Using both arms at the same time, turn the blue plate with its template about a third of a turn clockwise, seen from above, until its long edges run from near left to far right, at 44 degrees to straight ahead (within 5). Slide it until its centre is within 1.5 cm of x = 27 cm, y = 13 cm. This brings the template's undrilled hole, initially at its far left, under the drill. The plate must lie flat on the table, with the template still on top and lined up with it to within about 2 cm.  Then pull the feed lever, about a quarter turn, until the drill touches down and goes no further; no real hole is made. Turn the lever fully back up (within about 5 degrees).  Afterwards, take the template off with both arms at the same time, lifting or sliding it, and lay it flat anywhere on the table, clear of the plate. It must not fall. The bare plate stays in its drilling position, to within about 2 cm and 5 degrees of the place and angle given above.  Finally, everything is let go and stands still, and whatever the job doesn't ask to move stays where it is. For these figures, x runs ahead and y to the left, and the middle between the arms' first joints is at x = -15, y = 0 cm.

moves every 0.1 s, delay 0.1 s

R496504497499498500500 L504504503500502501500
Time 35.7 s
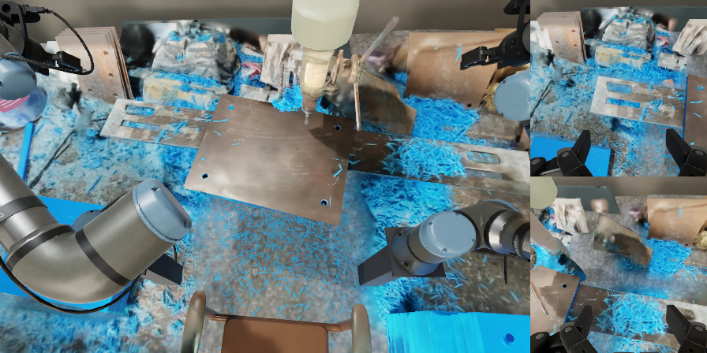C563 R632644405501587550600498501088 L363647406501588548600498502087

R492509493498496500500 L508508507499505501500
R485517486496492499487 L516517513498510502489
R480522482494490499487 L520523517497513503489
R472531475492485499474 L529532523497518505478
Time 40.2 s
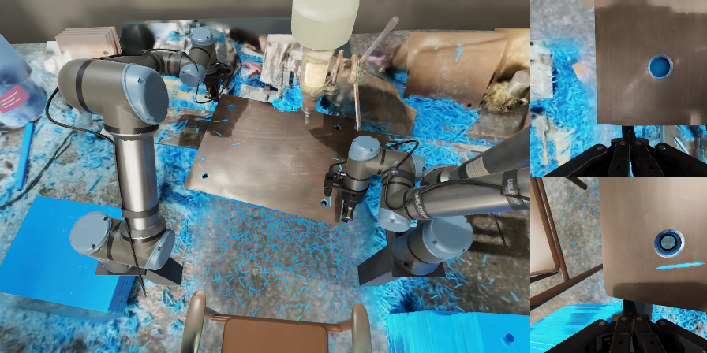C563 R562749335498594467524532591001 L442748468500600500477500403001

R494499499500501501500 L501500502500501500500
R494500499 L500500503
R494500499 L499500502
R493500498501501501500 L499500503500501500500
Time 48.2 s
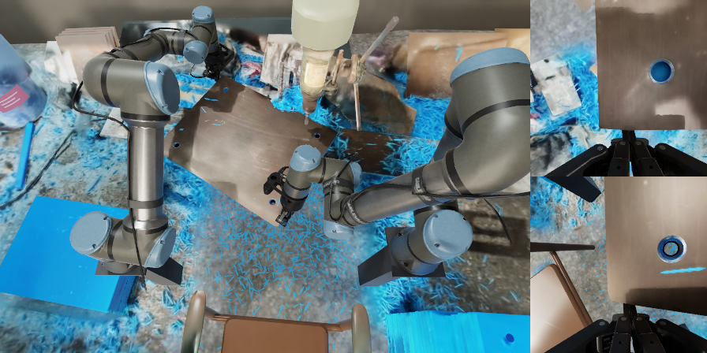C563 R510749332483595473552532579001 L441747496500600501446501416001

R497499501
R497499501
R497499501
R497499501
R497499501
R497499501
R497499501
R497499501
R497499501
R497499501
R498499501
R498499501
R496499501 L500500501
R495499502 L500500502
R493499502 L500500503
R493499502 L501500503
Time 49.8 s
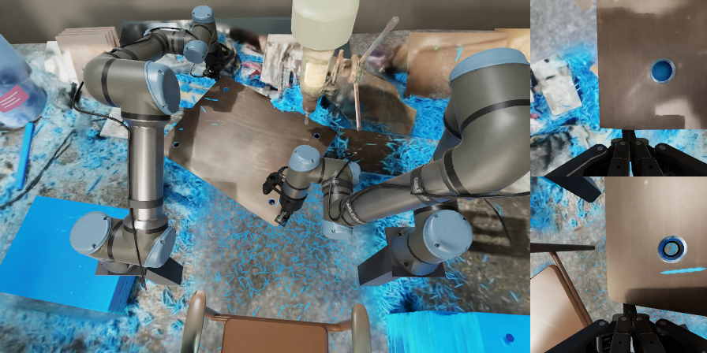C563 R509749332483595473552532579001 L441747497500600501446501416001

R492499502 L501500504500501500500
R491499502500501500500 L501500504500502500500
R490500502 L501500504
R490499503500502500500 L501500504501502499500
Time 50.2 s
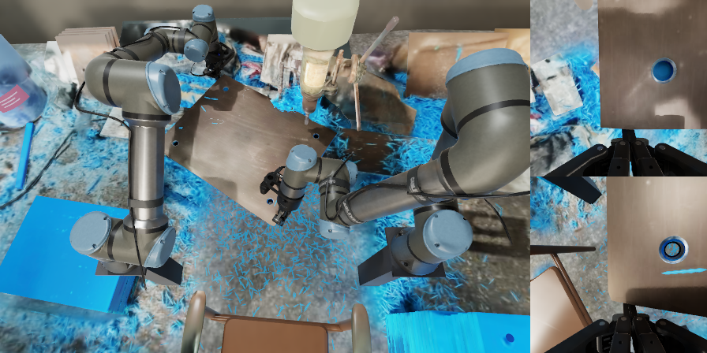C563 R507749332483595473553532579001 L441747498500600501445501417001

R489499503500502501500 L501500505
R489499503500503501500 L501500506501502499500
R488499503 L501500506501502500500
R488499504500502500500 L501500506
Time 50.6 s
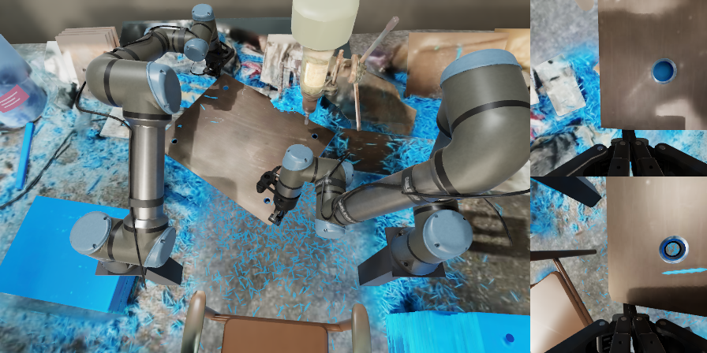C563 R504749333482595473554532578001 L442747500501600502443502418001

R487499504501502500500 L501500507501502499500
R488500504501503500500 L502499507
R489500503 L502500506501503499500
R488499503500502501500 L502500506
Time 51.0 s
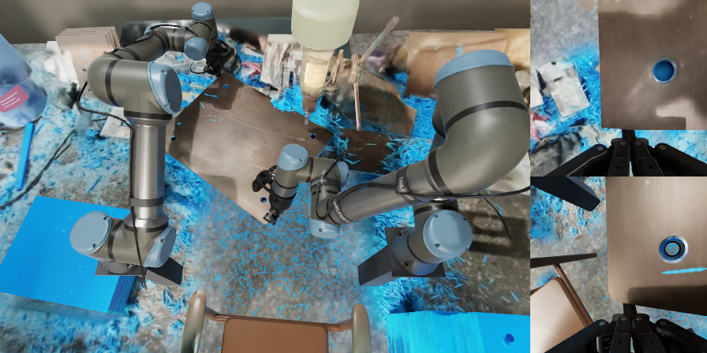C563 R501749333482595474556532576001 L442747502502600503441504419001

R488499503 L502500506502503499500
R487499503500503501500 L502499506
R488499504 L502500506501502499500
R488499504500503501500 L502499506501502499500
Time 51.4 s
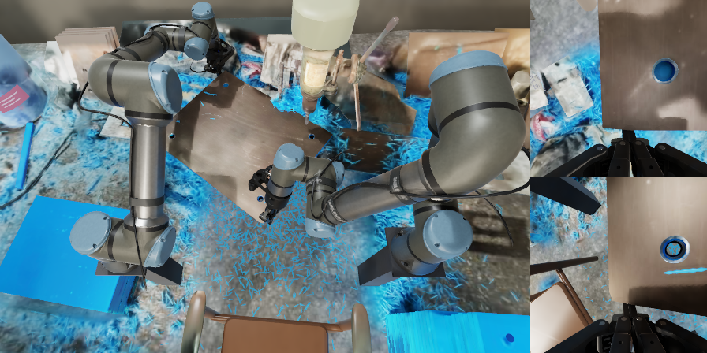C563 R497749334481595474559532574001 L443747504504600504439506421001

R488499504 L502500506
R488499504500503500500 L502500506502502499500
R487499504 L503500507502502499500
R488499505501503500500 L503500507502503499500
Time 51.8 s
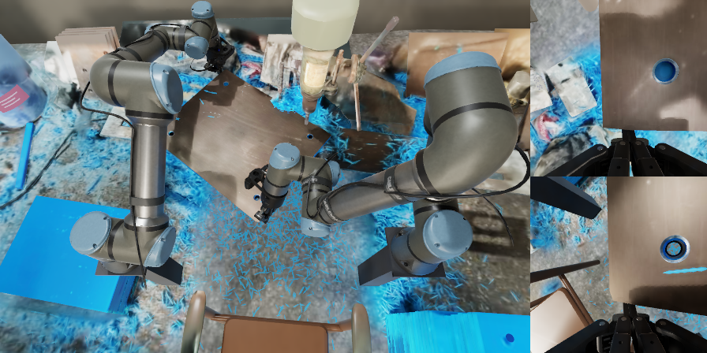C563 R493749335480595475561532573001 L444747507505600506437508423001

R488500505 L503501506501502499500
R488499505501503501500 L503500506501502498500
R488500504 L503499506501502498500
R488499504500503500500 L503500506502502498500
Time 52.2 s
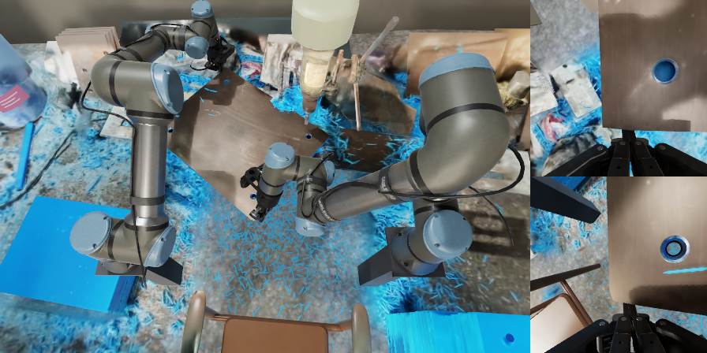C563 R489749336479595476562532571001 L444747509507599507435510425001

R487499505 L504500506502502499500
R488499505500503500500 L504500506502502499500
R488500505 L504501505501503499500
R488500505500503501500 L504500506502503498500
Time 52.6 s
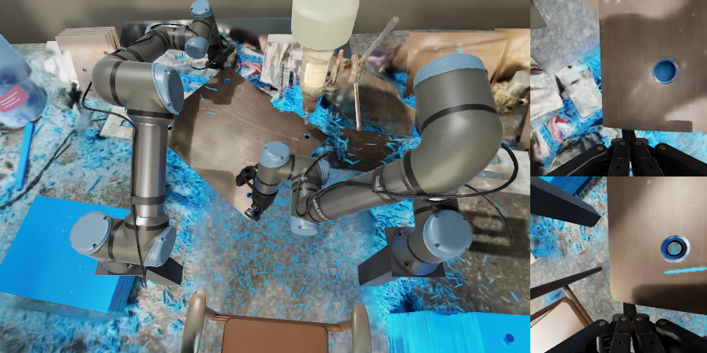C563 R486749337479595476565532569001 L446747511509599509433513427001

R487499506 L505500506502502498500
R487499506500503501500 L505500506502502498500
R487499506 L504501505501502498500
R488500505501503500500 L505500506502503498500
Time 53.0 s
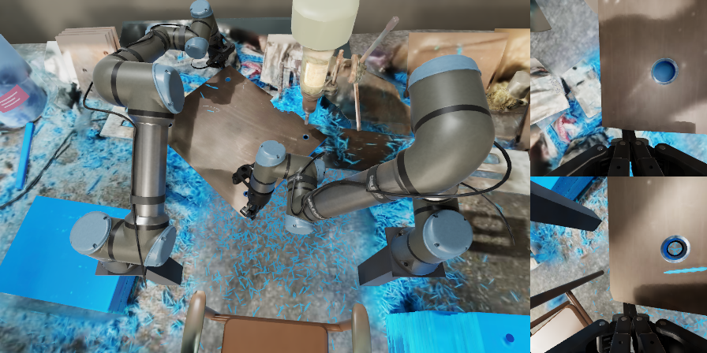C563 R482749338478595476566532568001 L447747513511599511431516429001

R488500505501503500500 L505500506502502498500
R488500505501503500500 L505500506502503499500
R487500506500503500500 L506500506502503498500
R487499506 L506500505502503498500
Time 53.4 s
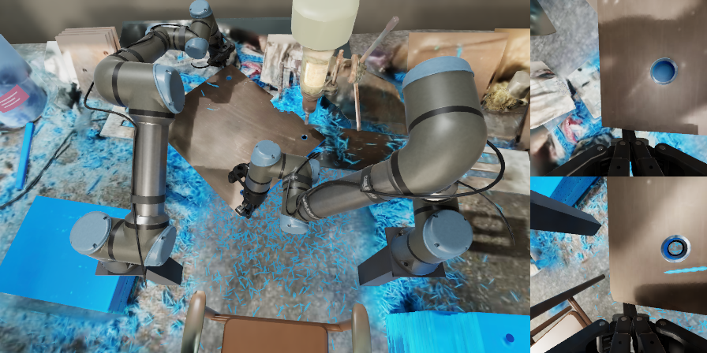C563 R478749339477595478568532566001 L448747516514598513429519432001

R488500506500503500500 L507500505502502498500
R488499505501503501500 L506500505501502498500
R488500506501503501500 L506500505501503498500
R487499506501503501500 L507500505502503498500
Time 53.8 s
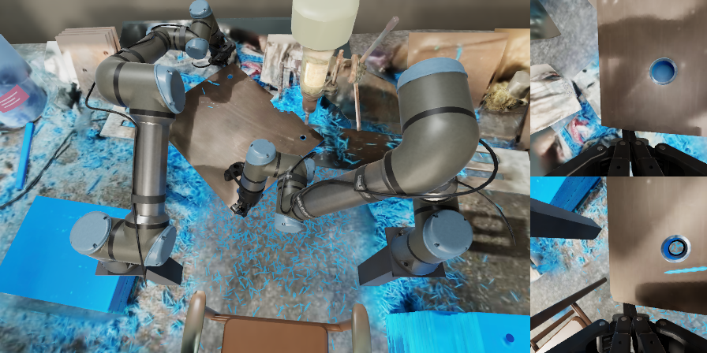C563 R474749340477595479571532563001 L450747518517597515428522434001

R487499506 L507501505502503498500
R488499506500503500500 L507500505502503498500
R488500506500503500500 L508500504502503497500
R488500506500504500500 L508500504502503498500
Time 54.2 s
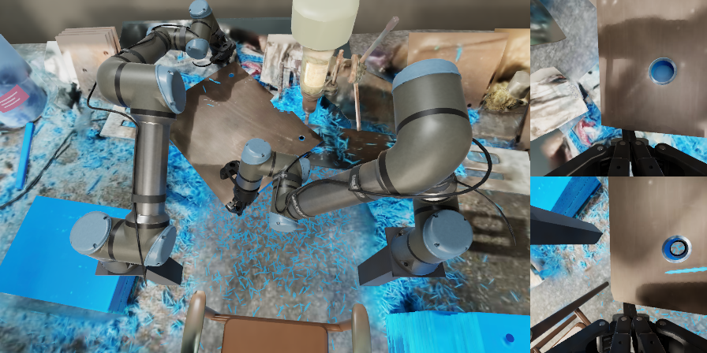C563 R470749342476595479572532561001 L452746520520597517426526438001

R488500506500503500500 L508501504501503498500
R488500506500503501500 L508502503501503498500
R488500506501503501500 L509501503501503497500
R488500506501503501500 L510501503502503497500
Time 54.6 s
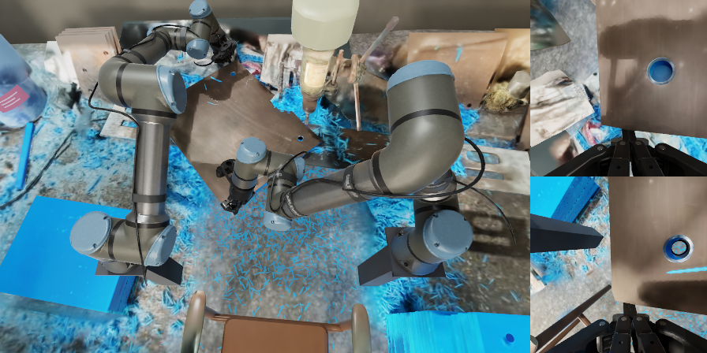C563 R467749343475595479574532559001 L454746522523596518425529440001

R487499506501503500500 L510501502501503498500
R488500505500503500500 L510501502501503498500
R488500506500504500500 L511501502501503498500
R488500506500504500500 L512501501501503497500
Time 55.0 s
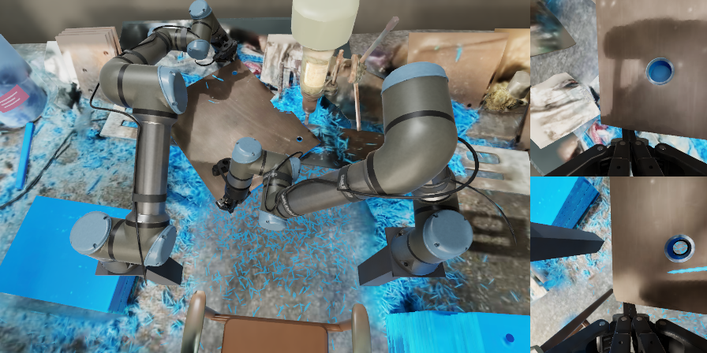C563 R463749344474595481577532556001 L457746523526595519424532444001

R487499506501504500500 L512501501501504498500
R488499506501503500500 L512501500501504498500
R488500506501503501500 L512501500501504498500
R488500505500503501500 L513501499501503497500
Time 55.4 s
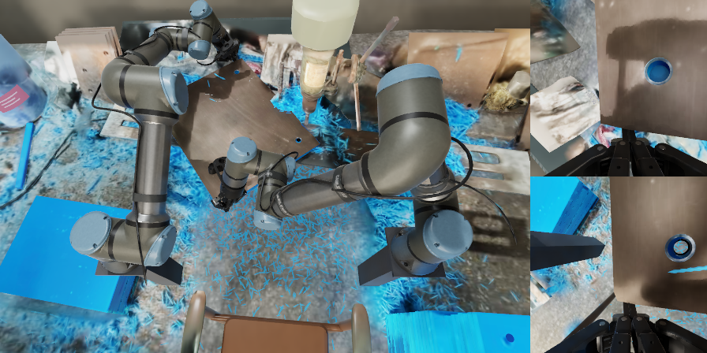C563 R459749345474595482579532553001 L459746524529594520423535447001

R487500505500504501500 L514501499501504498500
R487500506500504500500 L514501499501504498500
R488500506501504500500 L514501499500504498500
R488500505501504500500 L514502498500504498500
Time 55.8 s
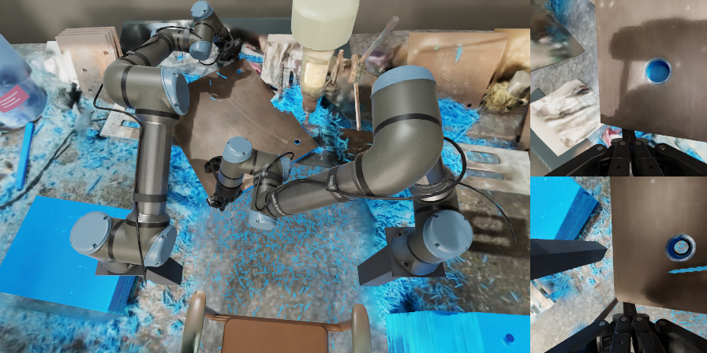C563 R455749346473595483581532549001 L463746525532592520421538452001

R489500505501504500500 L515502497500504499500
R488500504500504500500 L515502496500504499500
R488501504500503500500 L515501496500504499500
R488501504500503500500 L514501496500504498500
